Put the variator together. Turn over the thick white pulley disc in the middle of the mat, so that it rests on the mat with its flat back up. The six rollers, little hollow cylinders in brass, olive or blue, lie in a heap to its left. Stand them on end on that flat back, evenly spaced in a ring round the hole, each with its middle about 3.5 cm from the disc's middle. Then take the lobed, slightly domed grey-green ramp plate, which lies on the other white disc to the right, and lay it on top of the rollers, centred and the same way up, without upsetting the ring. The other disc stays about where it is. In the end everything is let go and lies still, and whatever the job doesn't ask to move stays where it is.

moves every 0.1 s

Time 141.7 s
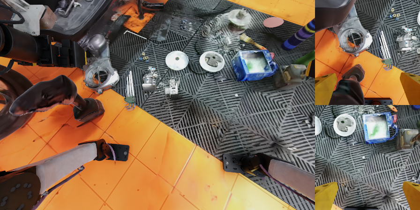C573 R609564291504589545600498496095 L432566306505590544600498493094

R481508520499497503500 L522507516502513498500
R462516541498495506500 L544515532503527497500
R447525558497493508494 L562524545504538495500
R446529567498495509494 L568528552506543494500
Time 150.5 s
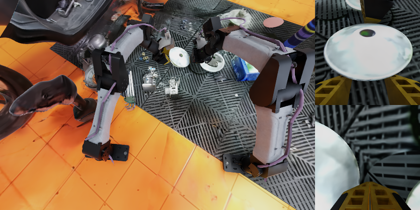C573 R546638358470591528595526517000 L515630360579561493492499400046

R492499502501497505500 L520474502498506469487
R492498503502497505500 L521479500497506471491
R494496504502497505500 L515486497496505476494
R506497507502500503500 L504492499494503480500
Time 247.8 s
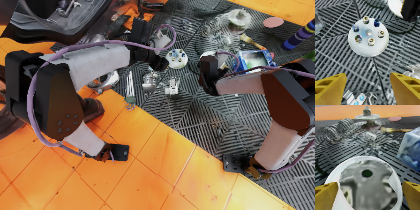C573 R576629351551534579584500446093 L503614344551574543564500423065

hold
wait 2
R499503502500499503500
R498507503500498505500
R499508505500498505500
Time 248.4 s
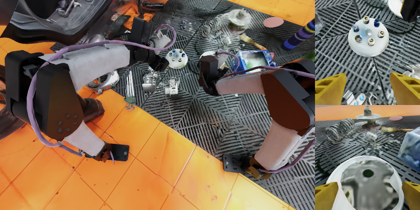C573 R576629351550534580585501447093 L503614344551574543564500423065

R500508507500498504500
R501507506499499503500
R501504505
R501501505
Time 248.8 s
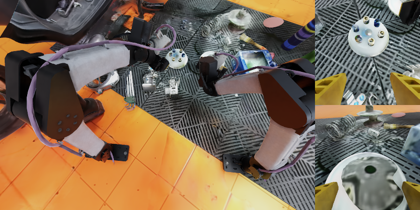C573 R575631352548536580585503448093 L503614344551574543564500423065

R501500505
R501500505
R502500505
R502500504
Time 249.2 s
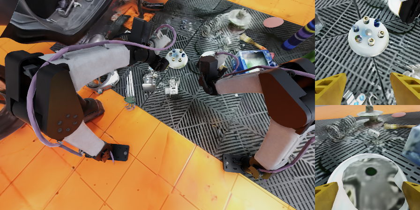C573 R575631352547536580585504448093 L503614344551574543564500423065

R501501502
hold
hold
hold
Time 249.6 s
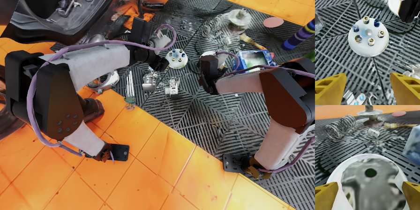C573 R576631353547537580585504448093 L503614344551574543564500423065

hold
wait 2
R502500504
R504500508
R506500511
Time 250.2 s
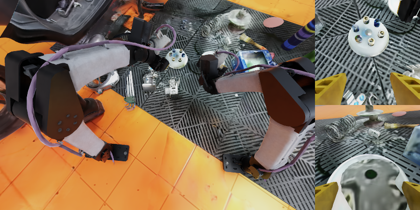C573 R576631354547536580585505448093 L503614344551574543564500423065

R508500512
R506501508
R503502503
R500502500
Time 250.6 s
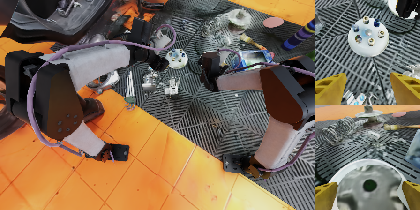C573 R578631357548536580585506447093 L503614344551574543564500423065

hold
hold
hold
hold
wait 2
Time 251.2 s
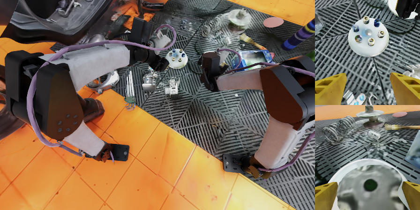C573 R578631357547536580585505448093 L503614344551574543564500423065

R501501500500500500488
R500501500500500500488
R500501500500500500492
R500501500500500501493
R500501500500500501493
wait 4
R500494500
R500486500
R500475500500498500490
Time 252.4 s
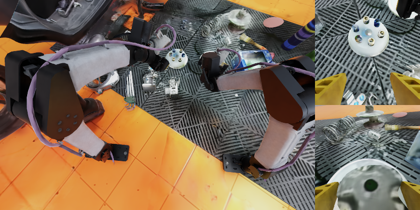C573 R578631357547537580585504448089 L503614344551574543564500423065

R500464500500495500490
R499450500501490500490
R499436501503487500490
R500440502505490500490
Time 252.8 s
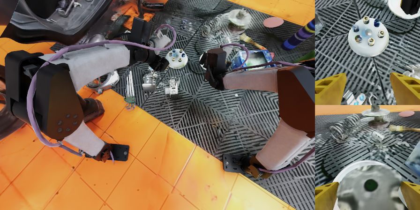C573 R577625356539541582590503456089 L503614344551574543564500423065

R500452503506494499490
R500470501505497499490
R500480499503499498490
R501479499504500499490
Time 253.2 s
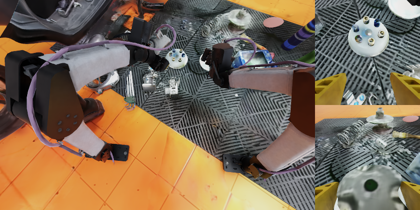C573 R577620357536541584592503460089 L503614344551574543564500423065

R502478500505500499490
R502477500505501500490
R501478501505501500490
R501483502505501500490
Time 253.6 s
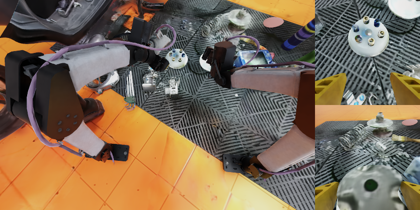C573 R577616357535539585592503461089 L503614344551574543564500423065

R502491502503501500490
R502498501
hold
hold
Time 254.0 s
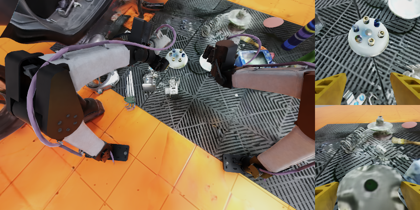C573 R577615357535538586592504460089 L503614344551574543564500423065

hold
hold
hold
R500502500
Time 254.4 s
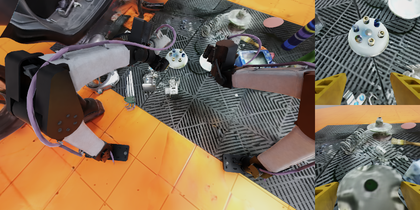C573 R577614357536537586592504460089 L503614344551574543564500423065

R500502500
R477500503499489499490
R454498505499478499490
R435496508498468498490
R420494509498461499490
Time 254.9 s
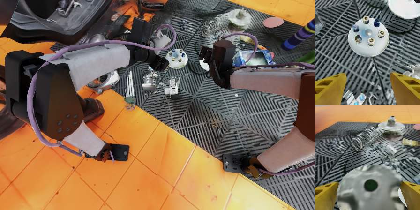C573 R571614358526538589596502471089 L503614344551574543564500423065

R416491511499458499490
R415488513499457499490
R417494512499459499490
R417505509497461497490
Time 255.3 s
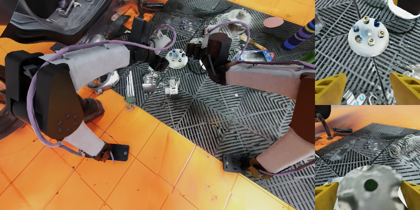C573 R546607363489535593599502511089 L503614344551574543564500423065

R423522504495471497490
R430532501494479497490
R449537498494487498490
R466537498495492498490
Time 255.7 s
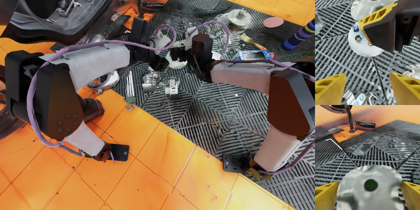C573 R527614363472538588596501530089 L503614344551574543564500423065

R483526500496495499490
R490514502498497500490
R492504504500497501490
R492502504500497501490
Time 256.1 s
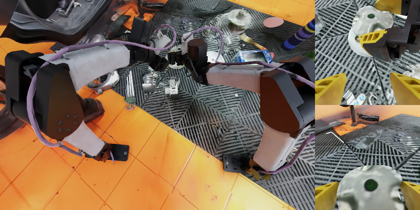C573 R525618362472541587595500531089 L503614344551574543564500423065

R493502504
R493503504500497501490
R494504502
R496507500
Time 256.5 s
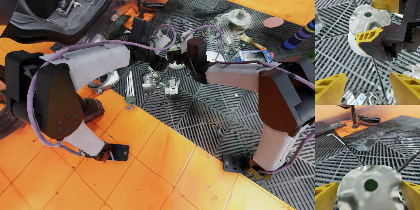C573 R524618363471540587595501532089 L503614344551574543564500423065

R497506499
R498502500
hold
R500498501
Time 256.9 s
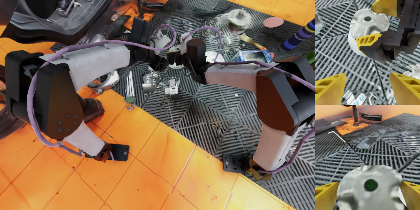C573 R523619363469541586594501533089 L503614344551574543564500423065

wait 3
R501502500502500499490
R502506500504500498490
R502510499503501498490
R503517498
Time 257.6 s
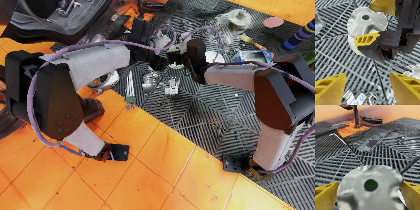C573 R523619364469538587594500534089 L503614344551574543564500423065

R503517496
R505515496
R505512495
R505510496
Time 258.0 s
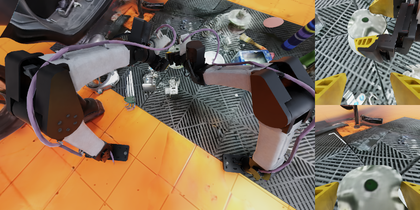C573 R522620364468537587594499534089 L503614344551574543564500423065

R505511495
R505511495
R504510496
R503505498
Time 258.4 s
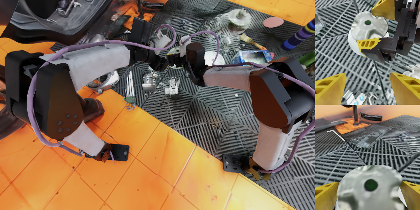C573 R523622363469538587594499534089 L503614344551574543564500423065

R502502500
R501501500
hold
hold
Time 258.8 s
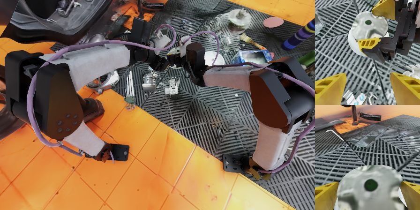C573 R524622363470539587595498533089 L503614344551574543564500423065

hold
R500502500
R500503500
R500503500500499500514
R500502500500499500507
R500501500500499500505
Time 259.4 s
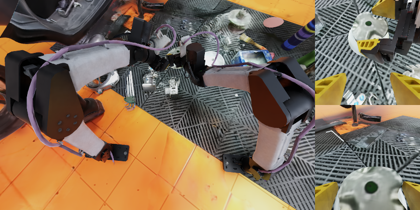C573 R524622364470537588594498533094 L503614344551574543564500423065

R499503498
R499506497
R499506497
R500493496
R501479495
R505463485
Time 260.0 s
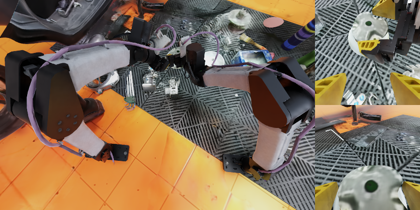C573 R524623363471540587594498533094 L503614344551574543564500423065

R508445476
R513439461
R516444451503500502500
R515463451
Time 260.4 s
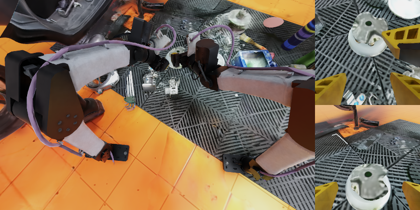C573 R529609351470539587594498533094 L503614344551574543564500423065

R512477456
R507484475
R505486488
R502485497502502502500
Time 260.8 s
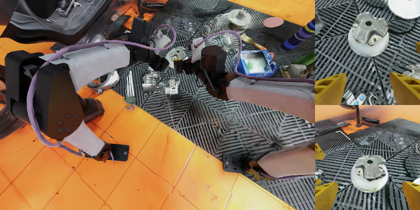C573 R531607343470541586594497534094 L503614344551574543564500423065

R501485498502502502500
R501485498502501502500
R501486498502501502500
R500487498502501502500
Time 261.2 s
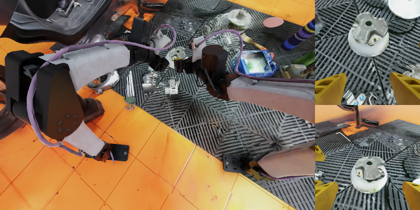C573 R531605343470539587594497534094 L503614344551574543564500423065

R500491498
R500497498
hold
R501503500
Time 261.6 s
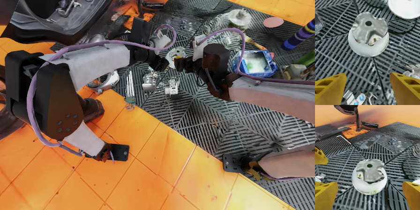C573 R531603342470538588594498533094 L503614344551574543564500423065

R500502500
hold
hold
hold
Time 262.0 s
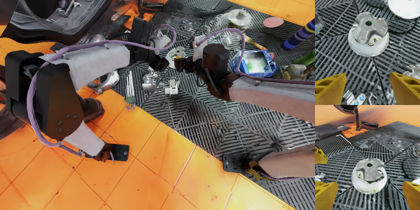C573 R531604342470538587594498533094 L503614344551574543564500423065

hold
hold
hold
hold
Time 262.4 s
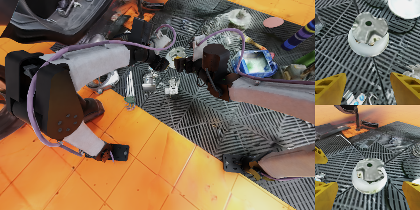C573 R531604342470538587594498533094 L503614344551574543564500423065

hold
hold
hold
hold
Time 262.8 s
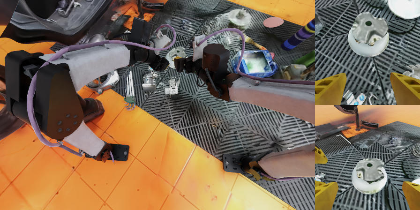C573 R531604342470538587594498533094 L503614344551574543564500423065

done
